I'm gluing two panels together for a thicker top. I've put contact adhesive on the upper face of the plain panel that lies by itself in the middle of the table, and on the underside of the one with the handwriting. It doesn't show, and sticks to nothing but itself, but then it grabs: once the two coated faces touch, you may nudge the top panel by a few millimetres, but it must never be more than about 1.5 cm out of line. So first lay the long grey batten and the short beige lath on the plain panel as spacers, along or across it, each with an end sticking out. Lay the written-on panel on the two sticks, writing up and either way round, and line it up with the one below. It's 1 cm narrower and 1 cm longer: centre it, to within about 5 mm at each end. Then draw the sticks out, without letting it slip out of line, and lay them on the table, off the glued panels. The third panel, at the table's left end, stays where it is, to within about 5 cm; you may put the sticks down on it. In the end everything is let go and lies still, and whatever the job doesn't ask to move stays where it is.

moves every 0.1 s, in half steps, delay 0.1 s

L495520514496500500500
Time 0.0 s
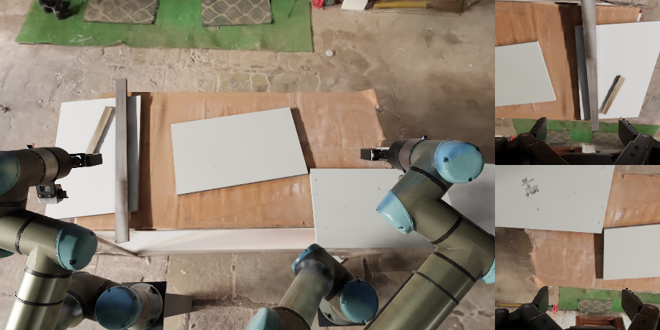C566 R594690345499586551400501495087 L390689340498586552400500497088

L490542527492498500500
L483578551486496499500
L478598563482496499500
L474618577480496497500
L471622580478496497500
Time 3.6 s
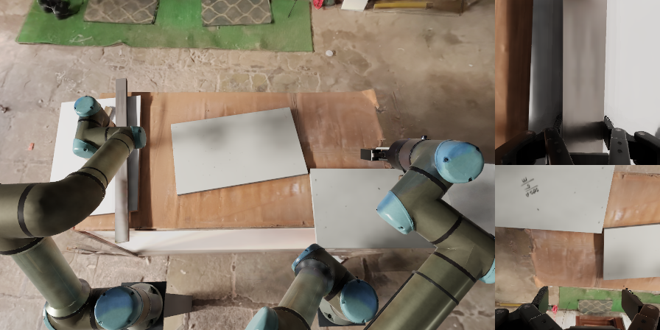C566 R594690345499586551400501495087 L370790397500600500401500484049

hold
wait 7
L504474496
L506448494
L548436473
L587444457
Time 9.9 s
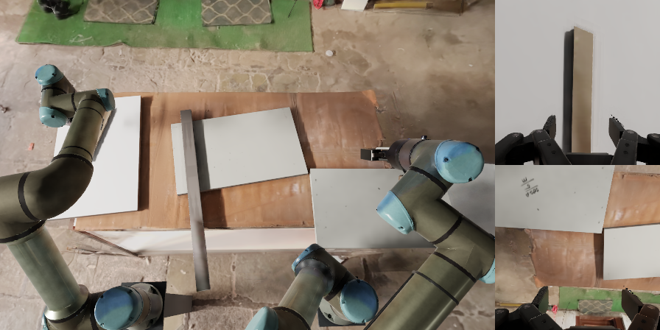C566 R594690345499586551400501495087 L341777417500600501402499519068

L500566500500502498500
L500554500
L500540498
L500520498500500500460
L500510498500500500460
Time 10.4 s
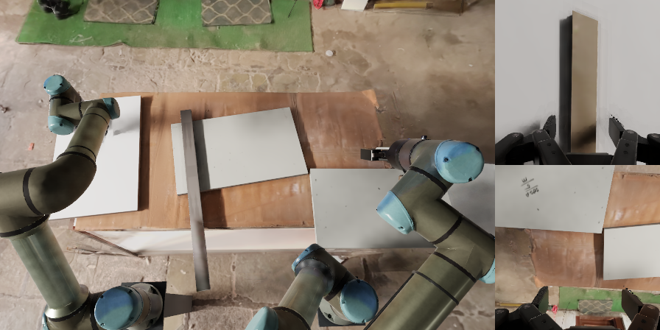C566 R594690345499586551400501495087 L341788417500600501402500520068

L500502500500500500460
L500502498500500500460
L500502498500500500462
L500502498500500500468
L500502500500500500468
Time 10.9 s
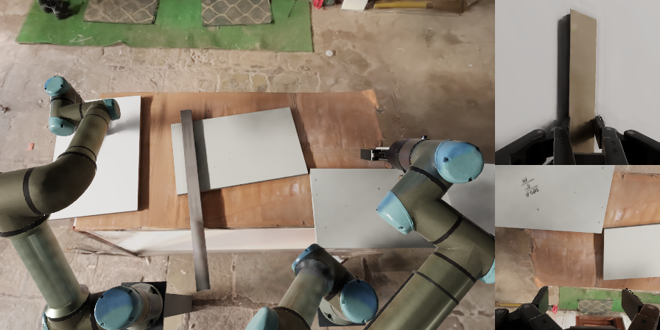C566 R594690345499586551400501495087 L341789417500600501402500520032

L500502500500500500468
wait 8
L506476498
L510450497
L557438485500496500490
L599444480500494500490
L642470468500492500490
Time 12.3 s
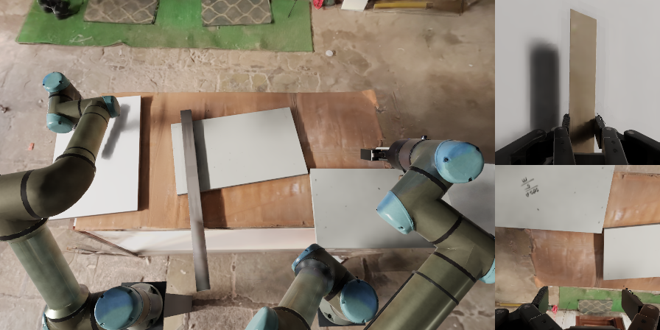C566 R594690345499586551400501495087 L347782415500600501402500518032

L650484469500492500490
L658496465500492500490
L658494465500492500490
L658494463500492500490
L656494463502490500490
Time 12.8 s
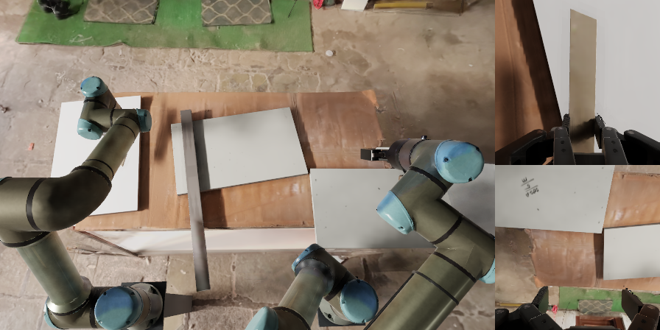C566 R594690345499586551400501495087 L385780407500600500401500512032

L658496463502490500490
L656496465502490500490
L656496465500492500490
L658496463500492500490
L658496463500492500490
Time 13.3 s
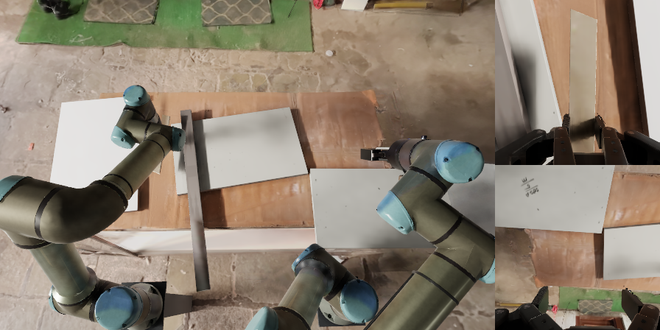C566 R594690345499586551400501495087 L420780398500600500400500504032

L658496463500492500490
L656496463500492500490
L656496463500492500490
L656496463500490500490
L656496465500490500490
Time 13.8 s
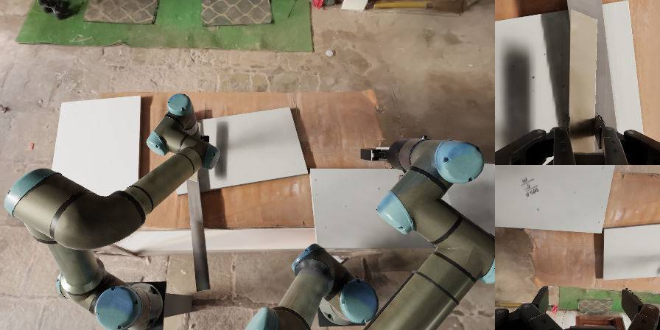C566 R594690345499586551400501495087 L456780390500600500400500498032

L658498463500490500490
L658498463500492500490
L660498463500492500490
L658498465500492500490
L658498463500492500490
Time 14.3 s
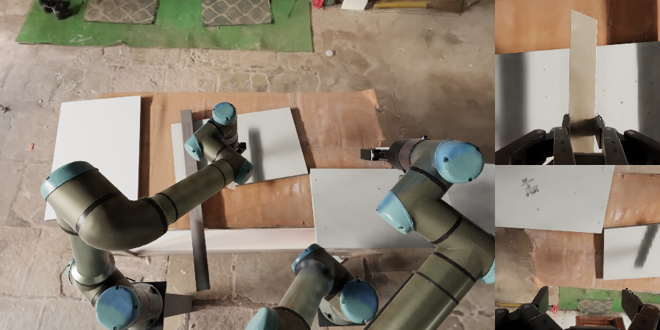C566 R594690345499586551400501495087 L491780381500600500400500491032

L658498463500492500490
L652498465500492500490
L644498466500492500490
L606514474500494500490
L575528482
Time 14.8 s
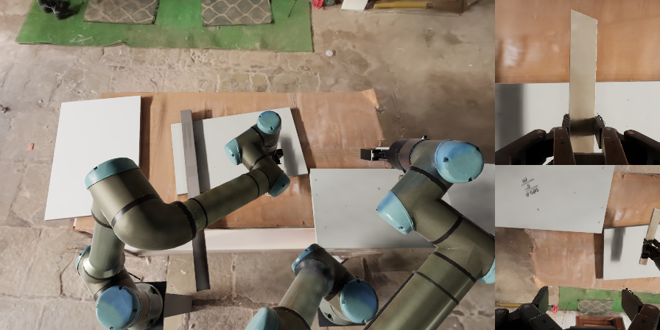C566 R594690345499586551400501495087 L521780374500600500401500485032

L532544494
L518546497
L502538500
L500526500
L500510500
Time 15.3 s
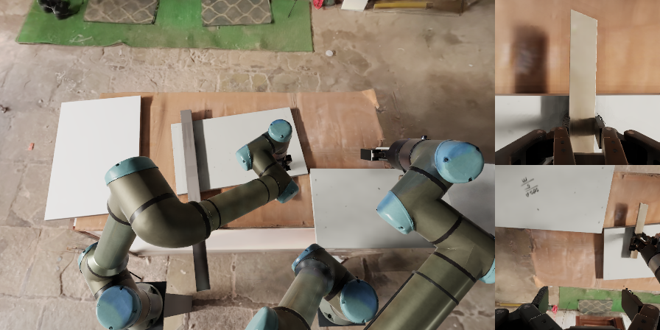C566 R594690345499586551400501495087 L528789373500600500401500484032

L500504500
hold
hold
R520518499498500502500 L500500500500498500526
R538536496494500504500 L500500500500498500526
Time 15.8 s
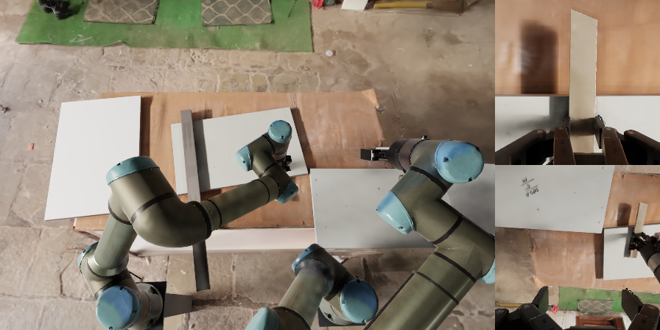C566 R595690345499586551400501495087 L528789373500600500401500484032

R572570494490500507500 L500476500500498500536
R589588493485498509500 L500454500500500500529
R609604492483498511500 L508416492504510496534
R611606490483498513500 L517398487508520494523
R617610489483500513500 L532422468515542487520
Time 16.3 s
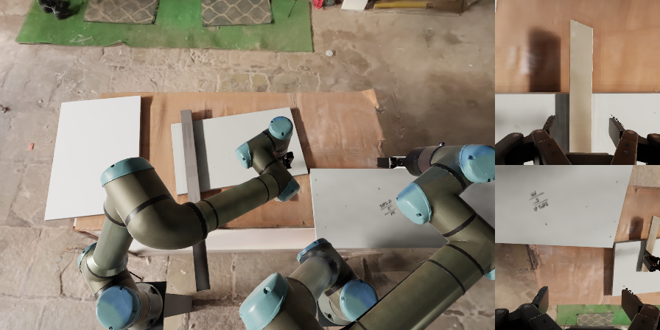C566 R612707344493590542400495494087 L529781372501600501401501486073

R617612489483500513500 L543464456521556483510
R617612491481498511500 L551500447523568477500
R617612491481498511500 L551508447525568479500
R617610491481498511500 L551512447523568479500
R617608489483500513500 L551512443525568479500
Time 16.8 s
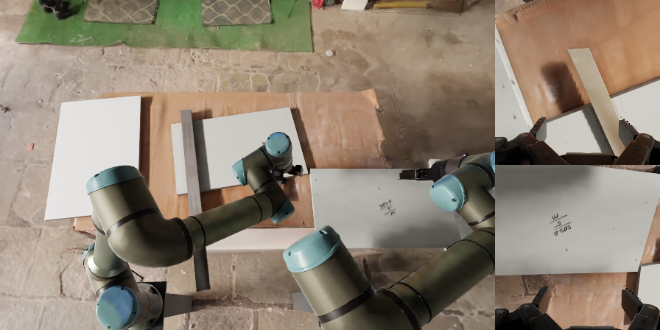C566 R638732342484594529401485495087 L538775362518598513406513533088

R617608491483498513500 L551510445525570477500
R617610491483498513500 L551512443525570477500
R617610491481498511500 L553512445523570477500
R617610489481500511500 L551516443523568479500
R617608489481500511500 L551516443525568479500
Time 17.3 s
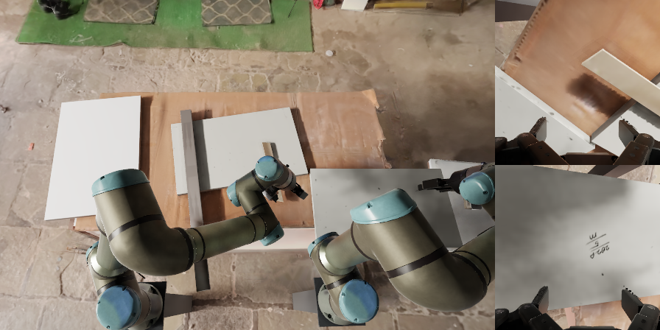C566 R665757340474595516403474497087 L550778350542589515440515579088

R617608491483498511500 L549516443525568479500
R613604491483498511500 L547516447523564481500
R609602490485498511500 L545514451521560483500
R585582491487500509500 L536512460517548487500
R566566494490500507500 L528508468513538489500
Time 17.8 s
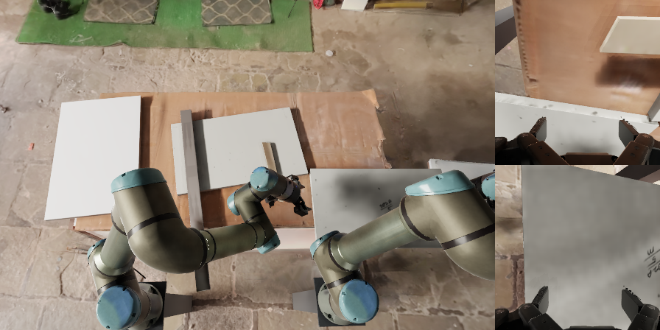C566 R692782337465594502406465500087 L562782337561579503492503600088

R534532496494500504500 L515502483506520492500
R516514497 L506500492502508496500
hold
hold
hold
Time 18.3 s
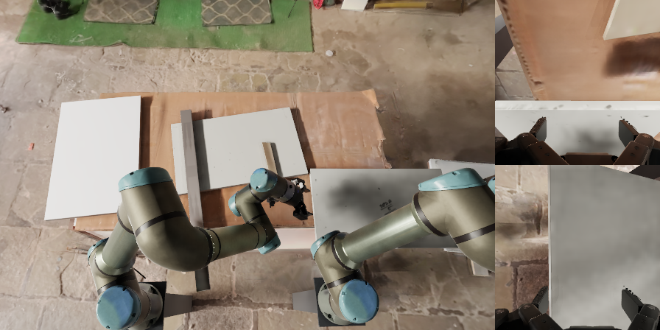C566 R696786337464593500407464501087 L563782335564577500501500600088

R498516500 L502506500
R494532500 L502512500
R492546500 L504516500
R490546499 L504516500
R494536502 L506516500
R494526502 L506516498
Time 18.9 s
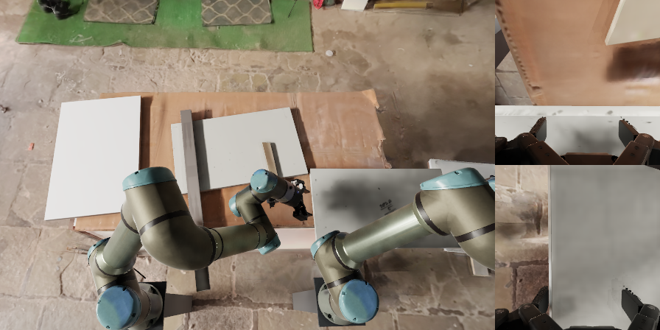C566 R695793337464593500407464501087 L564785335563577499501500600088

R496520502 L506514498
R496520500 L504516498
R498518500 L504516500
R498516500500500504500 L504516500
R498516500500500508500 L504514500
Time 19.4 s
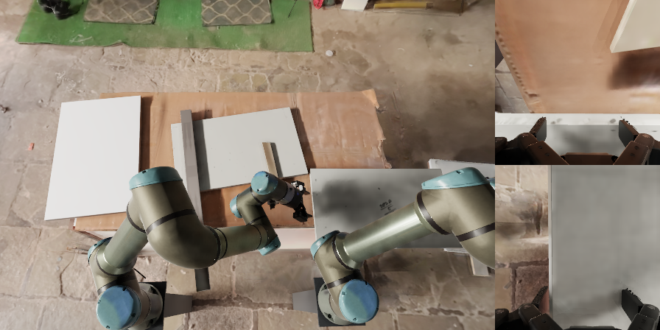C566 R695797337464593500407464501087 L564790335563577499501500600088

R496518500501500510500 L502512500
R496516500501500510500 L502508500
R496516500500500508500 L502506500
R498514502500500508500 L502506498
R498512502500500506500 L502508498
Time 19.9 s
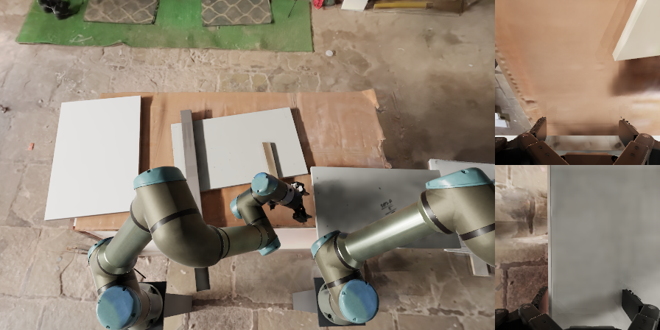C566 R694800337458591500409458501087 L565792335563577499501500600088

R498508502 L502508500
R500506500 L502510500
R500506500 L502504500
R500504500
hold
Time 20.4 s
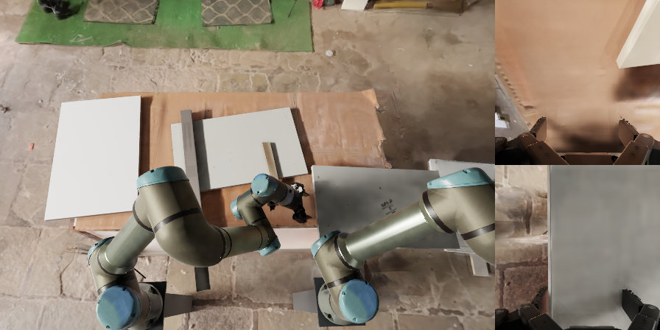C566 R694801337456590500410456501087 L565794335563577499501500600088

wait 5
L506498500
L510498501
L516498499
L516500499500500502500
L518502499
L516502499
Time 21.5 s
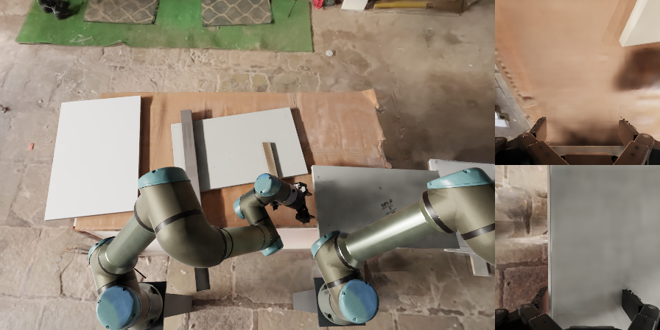C566 R694801337456590500410456501087 L568792335563577500501500600088

L512504499
L508504498
R500502500500500506500 L506506500
R500500500499500510500 L504504500
R498494502501500518500 L502504498
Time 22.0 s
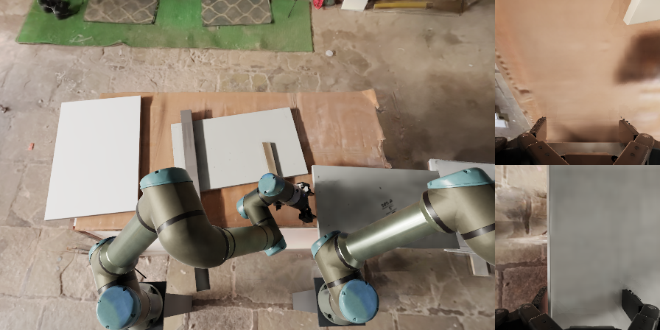C566 R694801337455589500411455501087 L570793335563577500500500600088

R496488502501500524500
R498486502500500528500
R498486500500500528500
R498486500501500522500 L502500500
R496488500499500518500
